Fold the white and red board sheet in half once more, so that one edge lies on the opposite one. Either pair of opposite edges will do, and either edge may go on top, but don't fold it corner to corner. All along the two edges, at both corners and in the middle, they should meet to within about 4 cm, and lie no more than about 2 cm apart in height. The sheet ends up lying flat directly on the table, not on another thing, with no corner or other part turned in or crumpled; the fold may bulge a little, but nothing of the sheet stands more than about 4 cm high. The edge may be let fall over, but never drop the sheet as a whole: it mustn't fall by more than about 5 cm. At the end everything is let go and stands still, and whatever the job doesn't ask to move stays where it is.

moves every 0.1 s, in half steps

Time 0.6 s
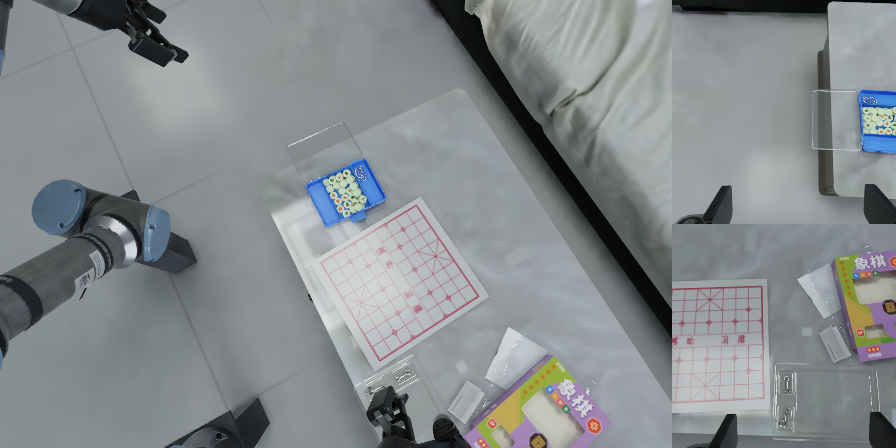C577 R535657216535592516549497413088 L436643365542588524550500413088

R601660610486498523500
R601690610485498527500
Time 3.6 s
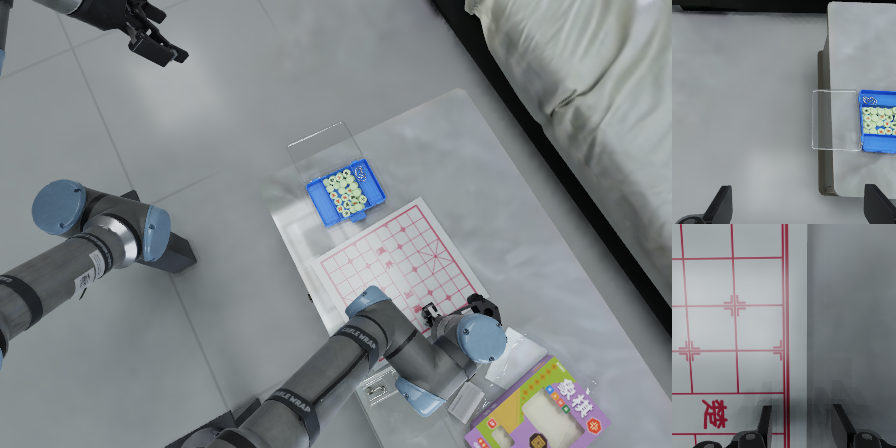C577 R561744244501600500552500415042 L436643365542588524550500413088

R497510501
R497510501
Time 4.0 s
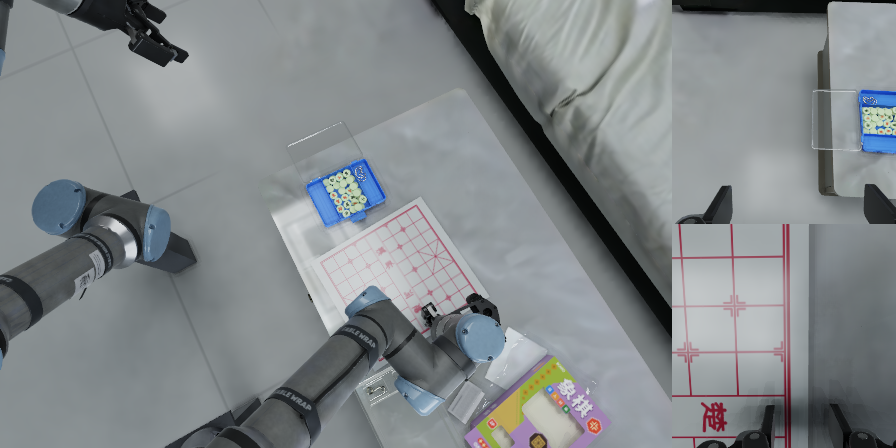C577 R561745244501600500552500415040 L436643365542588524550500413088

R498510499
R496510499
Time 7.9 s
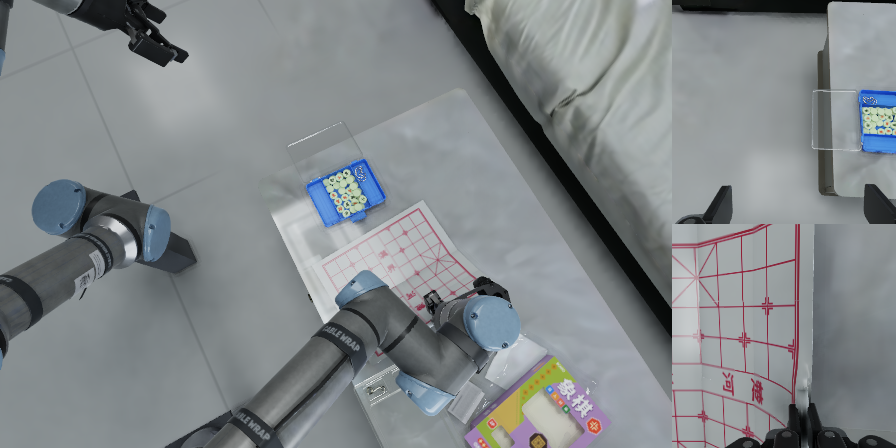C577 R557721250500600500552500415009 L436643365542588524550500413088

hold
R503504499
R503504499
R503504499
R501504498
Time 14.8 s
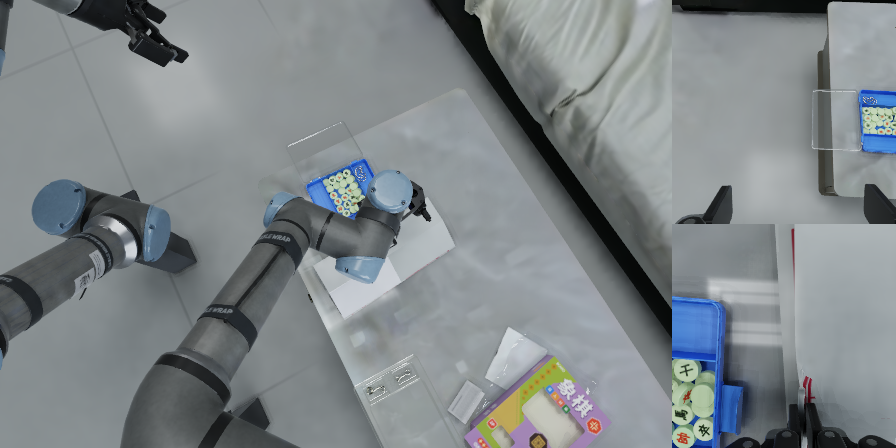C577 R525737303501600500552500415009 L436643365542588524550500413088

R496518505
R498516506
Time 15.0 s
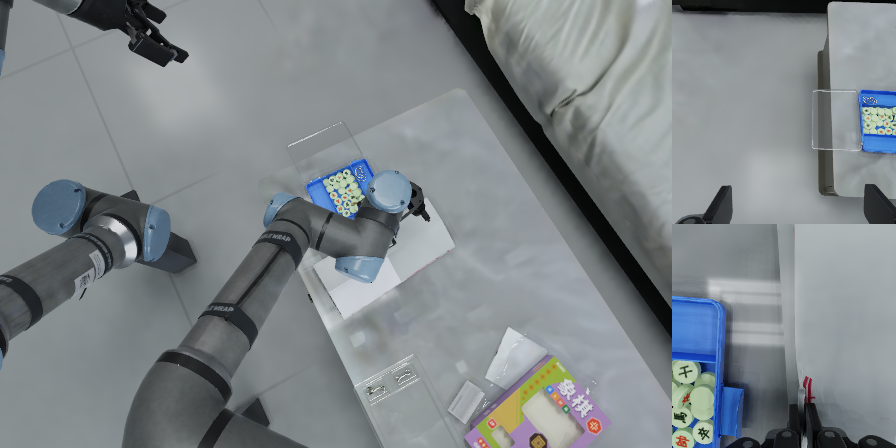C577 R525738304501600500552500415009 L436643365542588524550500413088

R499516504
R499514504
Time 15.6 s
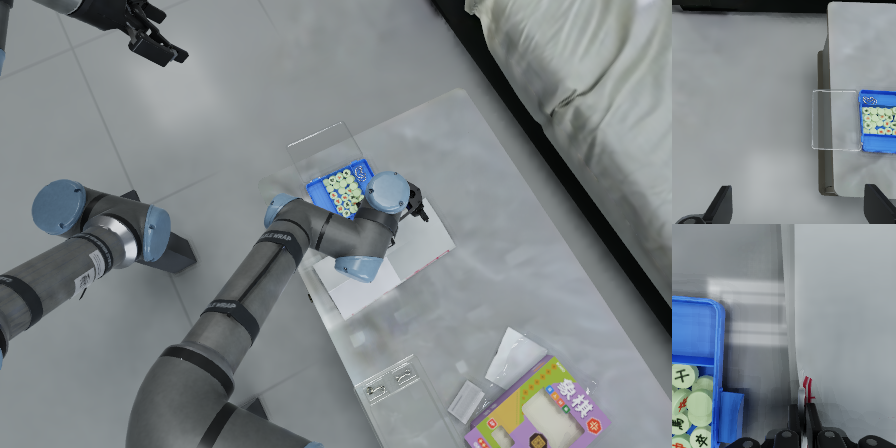C577 R525740304501600500552500415009 L436643365542588524550500413088

R499510504
R499508504
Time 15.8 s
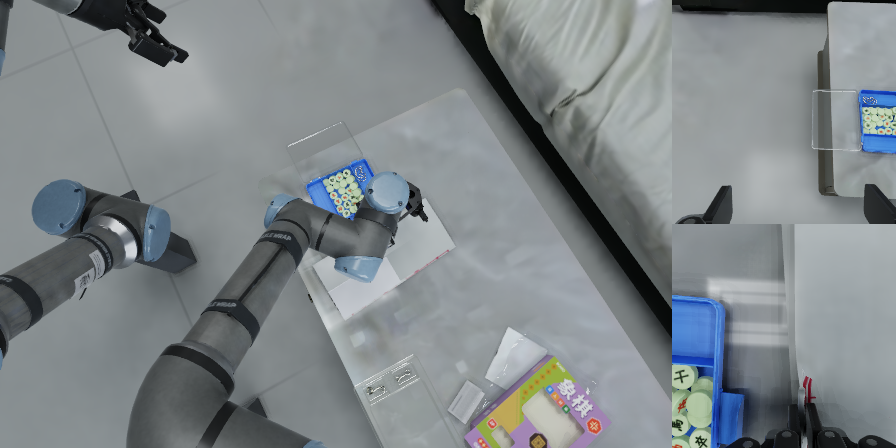C577 R525741304501600500552500415009 L436643365542588524550500413088

R499508504
R499508504
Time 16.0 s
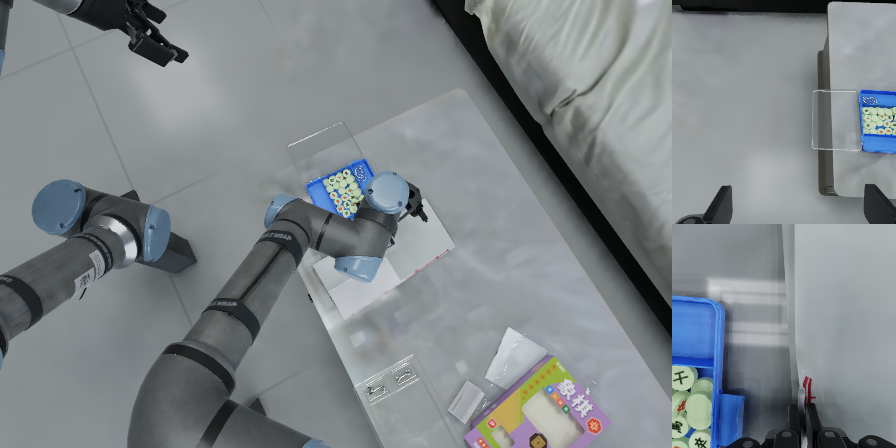C577 R525741304501600500552500415009 L436643365542588524550500413088

R499508504
R499508504
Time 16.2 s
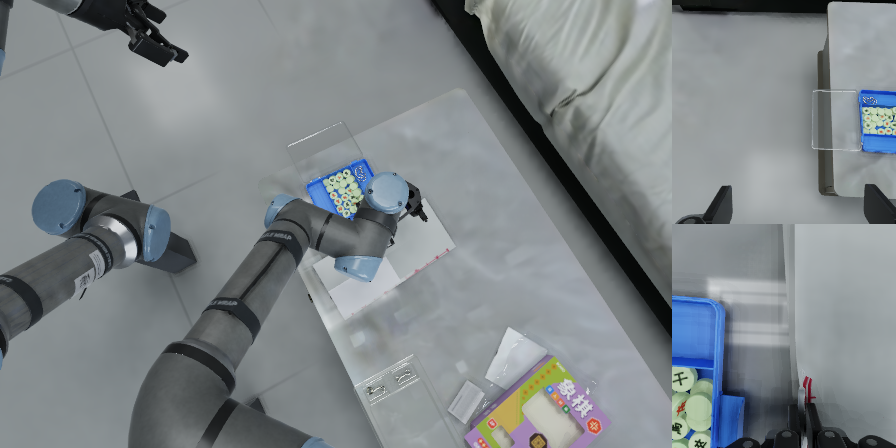C577 R525742305501600500552500415009 L436643365542588524550500413088

R499508504
R497508503499502502492
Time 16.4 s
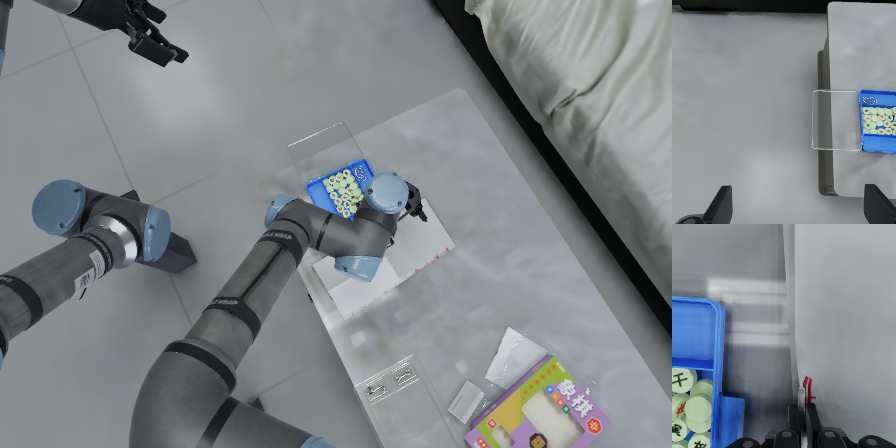C577 R525742305500600500552500415009 L436643365542588524550500413088

R497508501
R497506501
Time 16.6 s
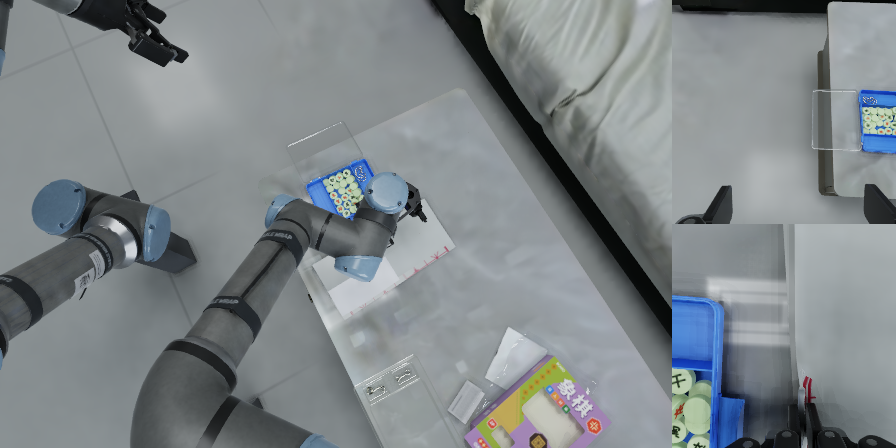C577 R525743305500600500552500414009 L436643365542588524550500413088

hold
hold
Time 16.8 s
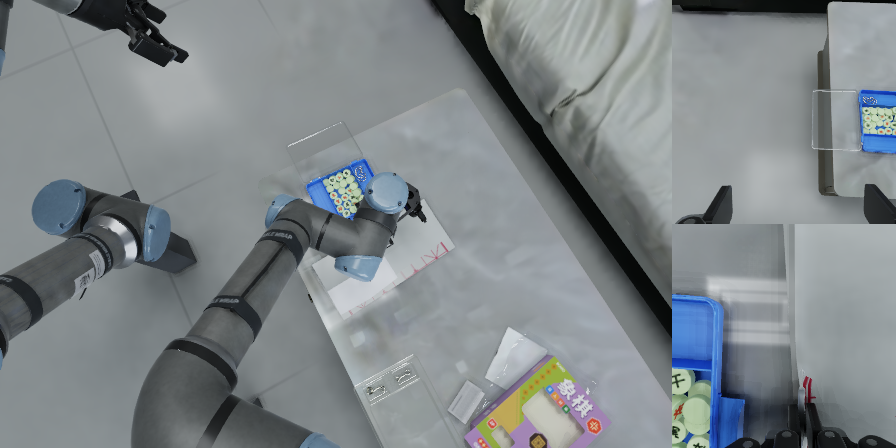C577 R524743305500600500552500414009 L436643365542588524550500413088

hold
hold
R501498503500500500518
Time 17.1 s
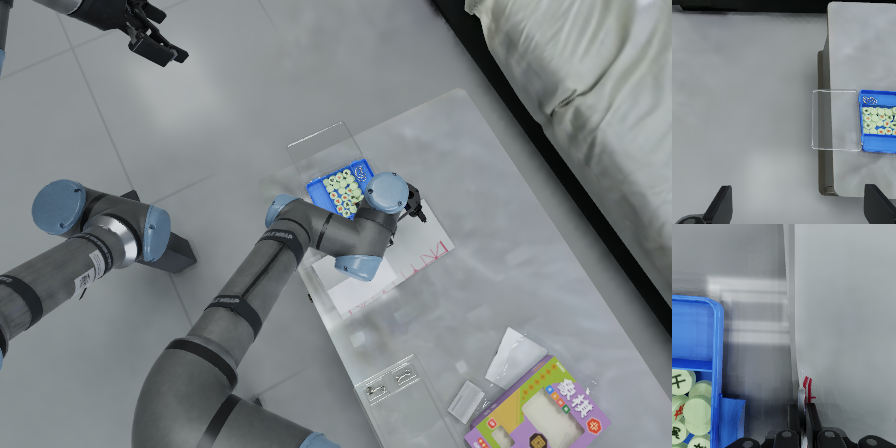C577 R524743305500600500551500414009 L436643365542588524550500413088

R501498503500500500518
R502498501500500500518
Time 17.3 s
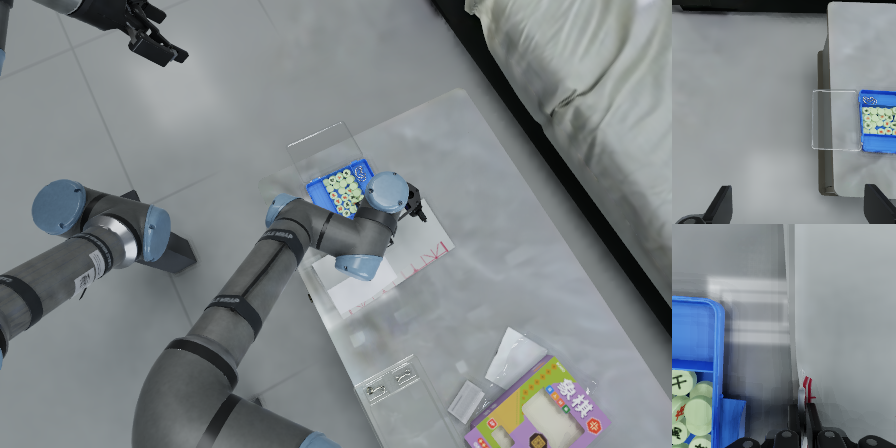C577 R524743305500600500551500414010 L436643365542588524550500413088

R500500500500500500518
R500500500500500500514
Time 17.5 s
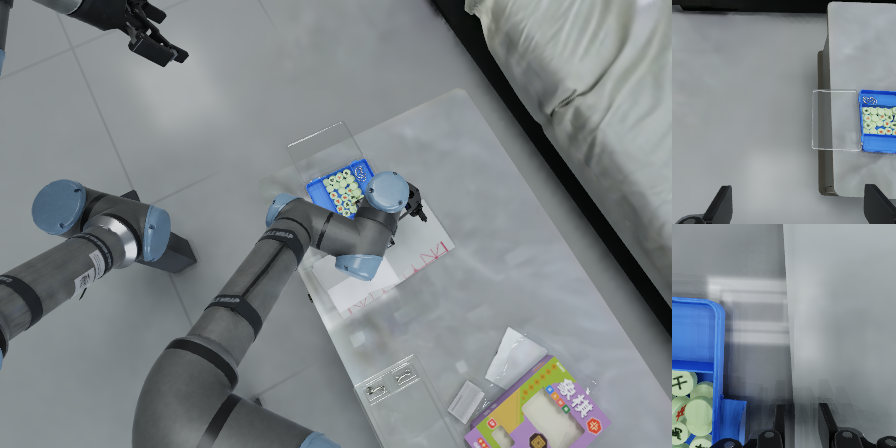C577 R525743305500600500551500414026 L436643365542588524550500413088

hold
hold
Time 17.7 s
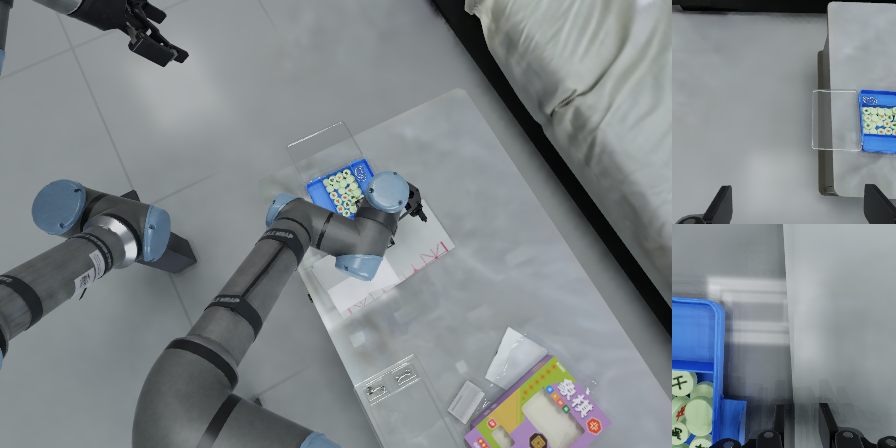C577 R525743305500600500551500414026 L436643365542588524550500413088

hold
hold
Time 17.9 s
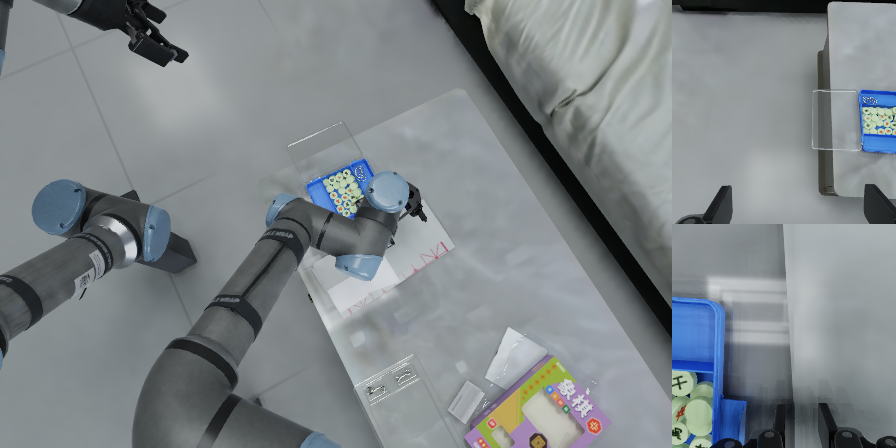C577 R525743305500600500551500414026 L436643365542588524550500413088

hold
hold
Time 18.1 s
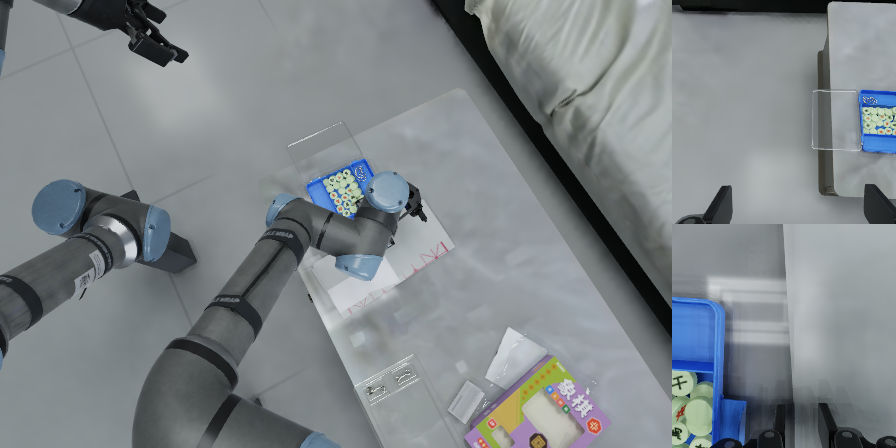C577 R525743305500600500551500414026 L436643365542588524550500413088

hold
R500476500
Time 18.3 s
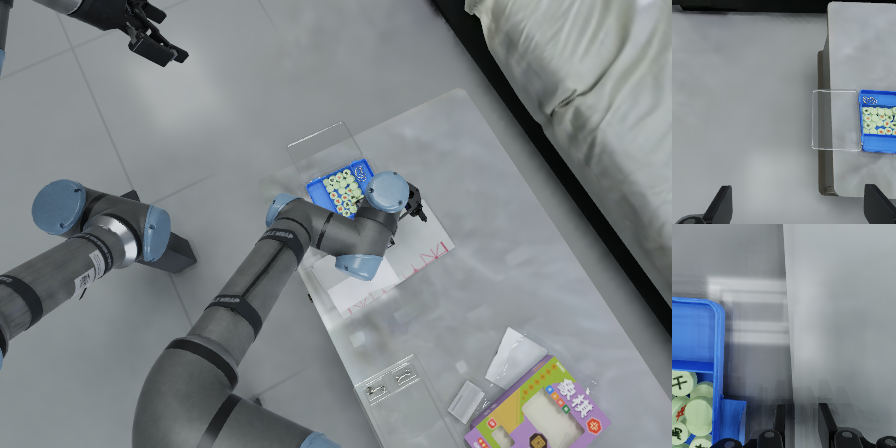C577 R525743305500600500551500414026 L436643365542588524550500413088

R500452500
R502408492500500500524
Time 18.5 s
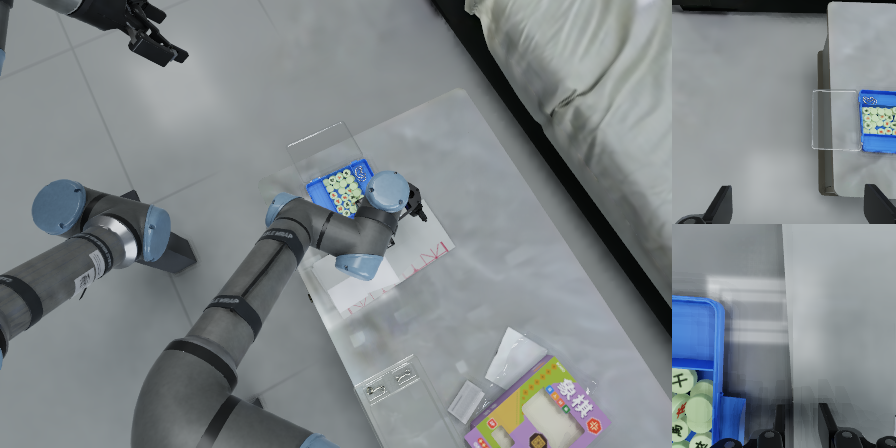C577 R524741305499600499551500414026 L436643365542588524550500413088

R506366487501500498524
R512340470501500498540
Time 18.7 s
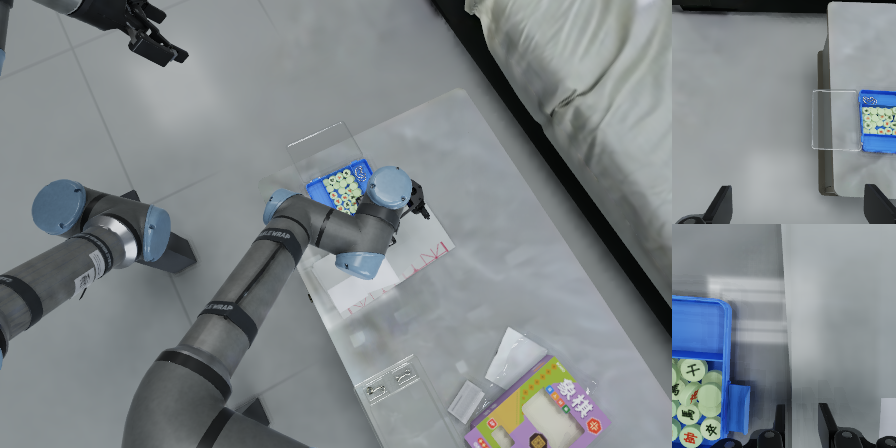C577 R525735304500600499551500414030 L436643365542588524550500413088

R516324457501500498540
R515362461501500498540
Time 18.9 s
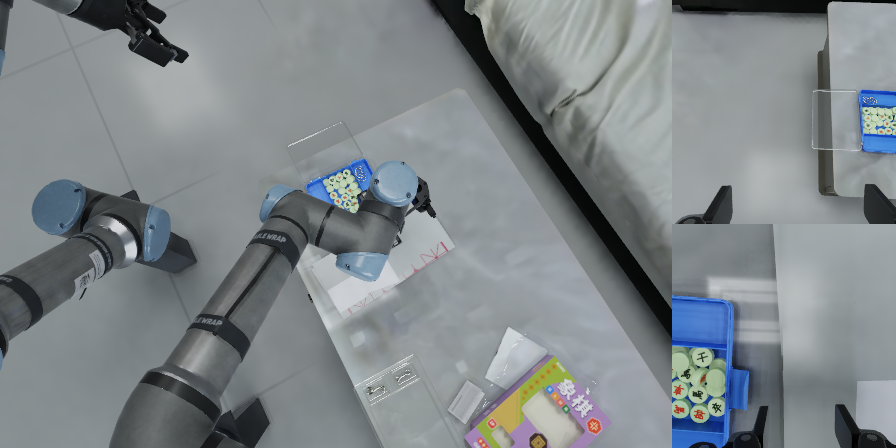C577 R525725302500600499551500414053 L436643365542588524550500413088

R518362451500500500539
R520362443500500500530
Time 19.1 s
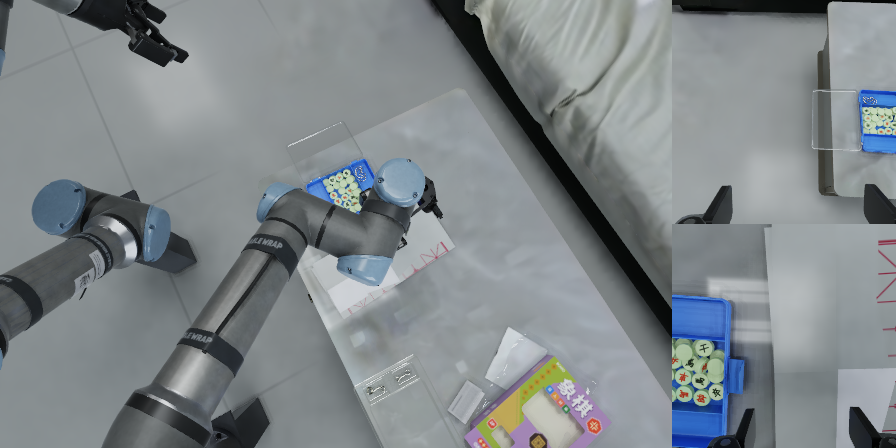C577 R526717299500600499551499414068 L436643365542588524550500413088

R523350434500500500522
R525338428502500501518
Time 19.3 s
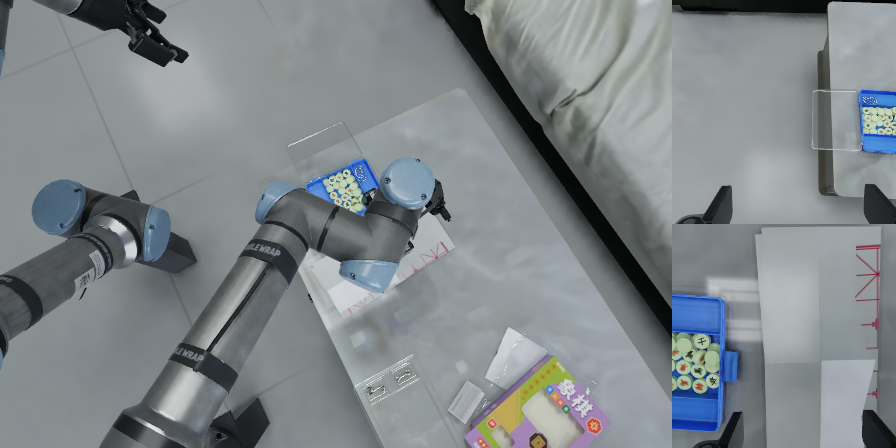C577 R528708296500600499551499414084 L436643365542588524550500413088

R520372443502500501507
R516384450
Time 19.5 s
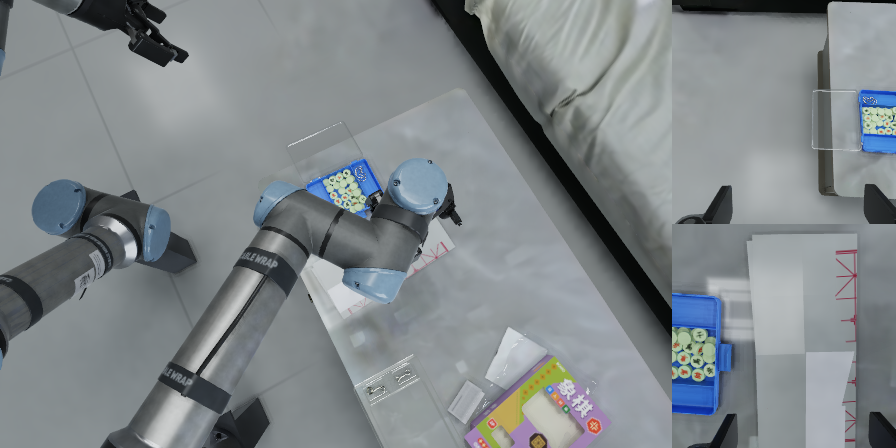C577 R529700292500600499551500414087 L436643365542588524550500413088

R514396456
R510422470
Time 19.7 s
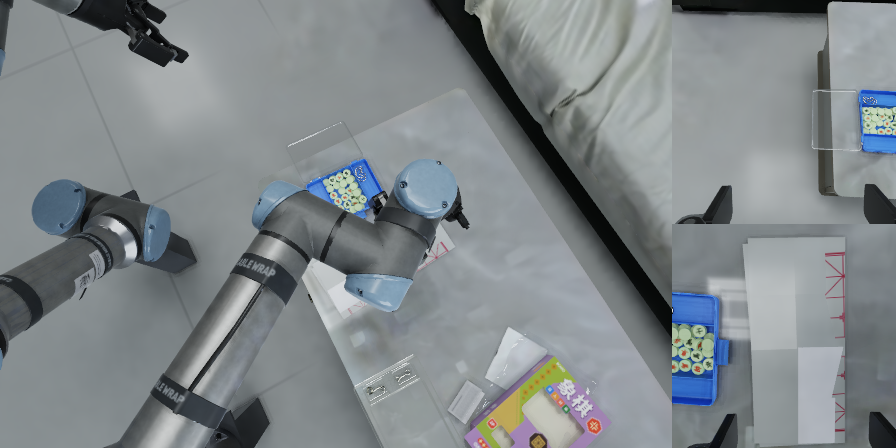C577 R530694289500600500551500414087 L436643365542588524550500413088

R507444479
R504466489
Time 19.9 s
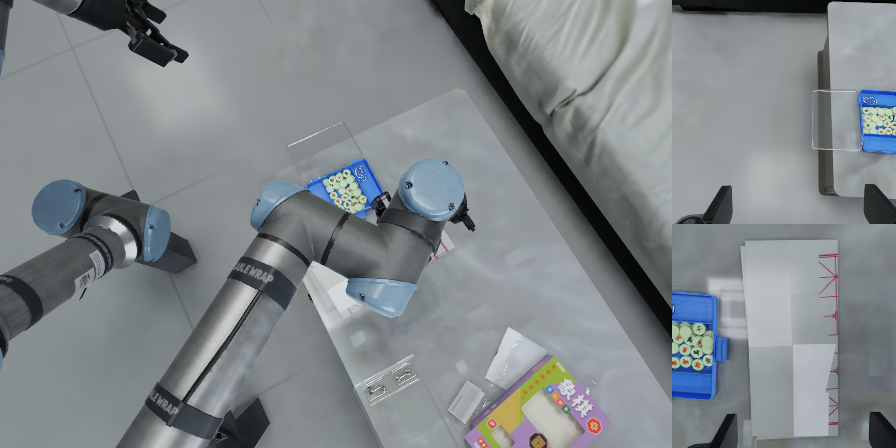C577 R530690288500600500551500414087 L436643365542588524550500413088

R502480494
R501488496
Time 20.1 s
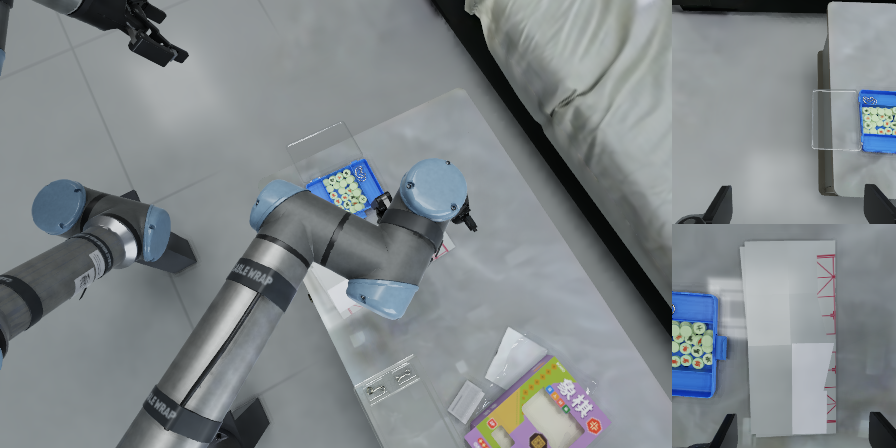C577 R531689287500600500551500414087 L436643365542588524550500413088

R501494498
hold
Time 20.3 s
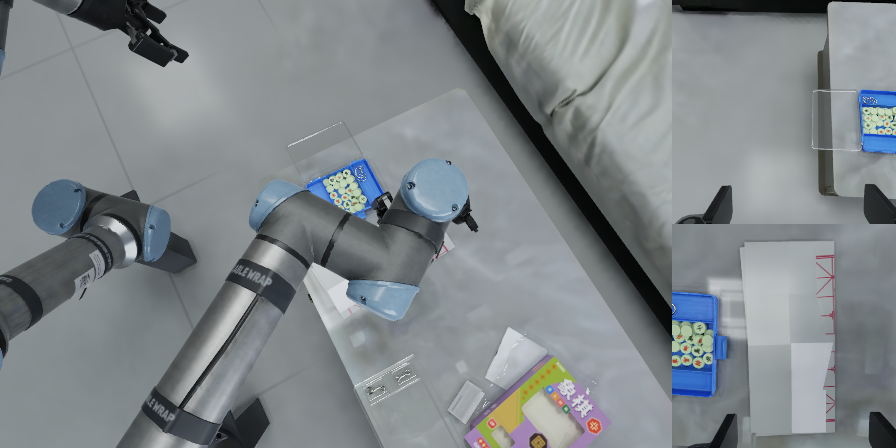C577 R531688287500600500551500414087 L436643365542588524550500413088

hold
hold
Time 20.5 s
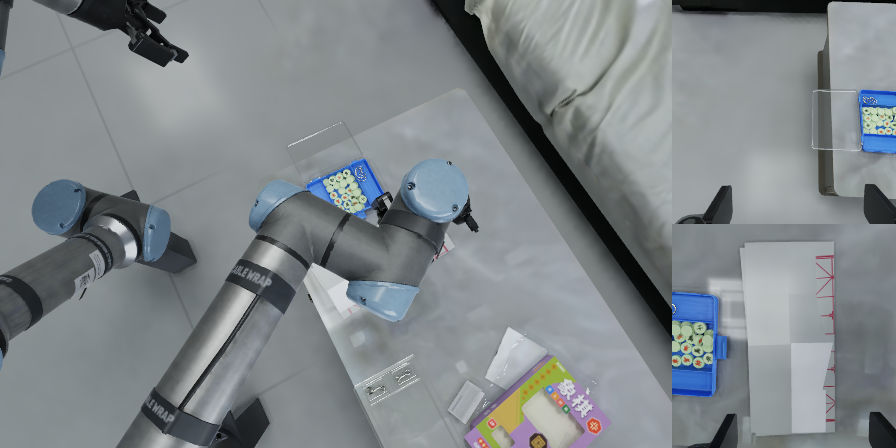C577 R531688287500600500551500414087 L436643365542588524550500413088

hold
hold
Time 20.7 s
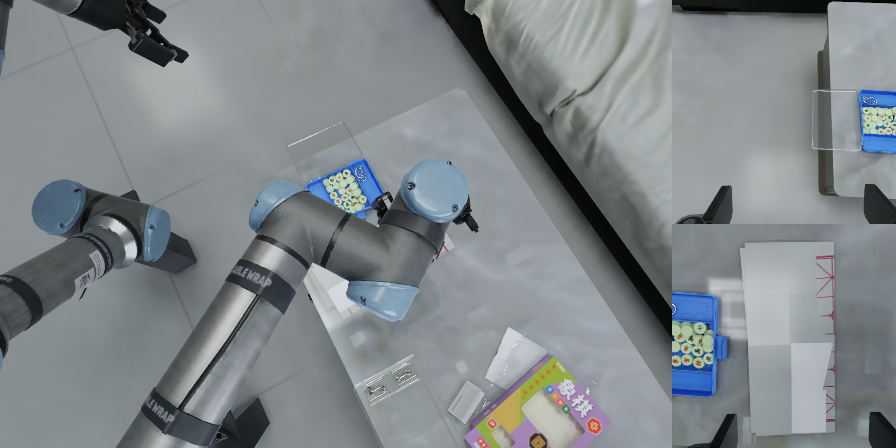C577 R531688287500600500551500414087 L436643365542588524550500413088

hold
hold
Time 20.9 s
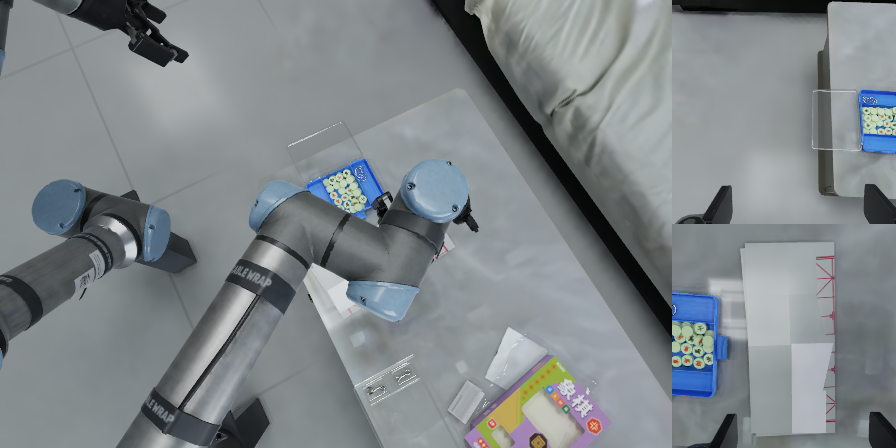C577 R531688287500600500551500414087 L436643365542588524550500413088

hold
hold
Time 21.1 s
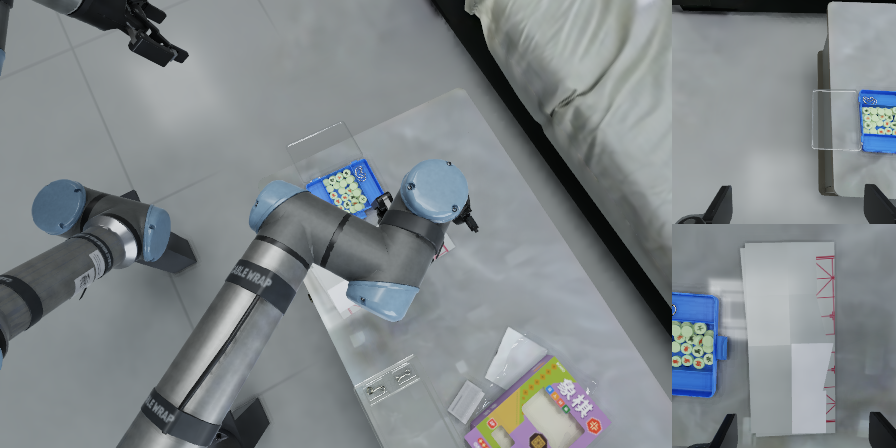C577 R531688287500600500551500414087 L436643365542588524550500413088

hold
hold
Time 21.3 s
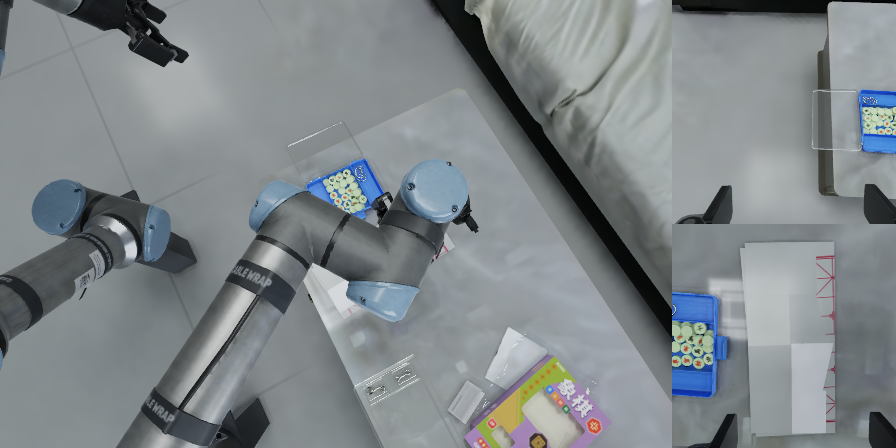C577 R531688287500600500551500414087 L436643365542588524550500413088

hold
hold
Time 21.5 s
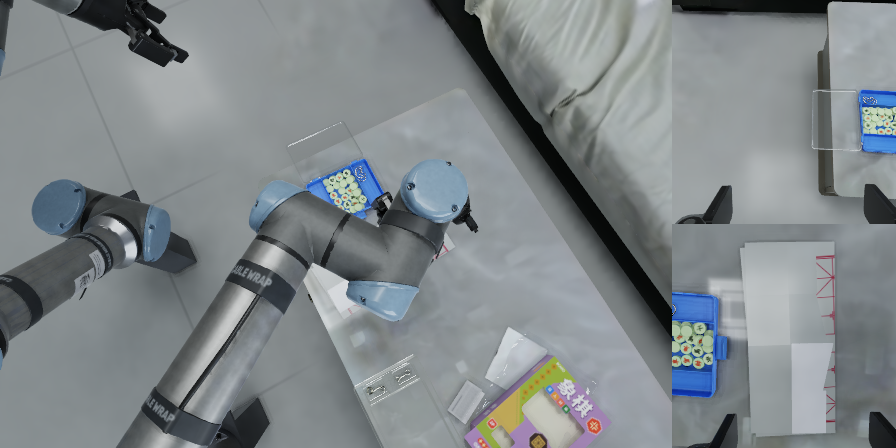C577 R531688287500600500551500414087 L436643365542588524550500413088

done
